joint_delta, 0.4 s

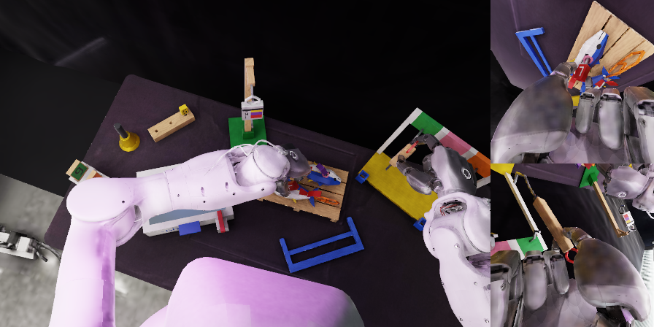R joints 54 -63 45 104 -85 5 -29, 558 -226 281, 43 50 -75, -86 48 -17, 17, tips -47 -81 193, -46 -107 194, -27 -77 97, -7 -80 91, 11 -88 81. L joints 76 -25 6 83 -103 31 -15, 475 -12 100, -12 -4 -99, 93 -34 -10, 31, tips -49 75 194, -48 113 194, -27 77 97, -6 80 92, 12 87 83. Camera 179 28 1032, 32 10 -94, 28 -96 0

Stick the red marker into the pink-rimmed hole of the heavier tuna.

R500500500500500500500483t500501500i500501500 L515502514514518524487503t500501500i500499500
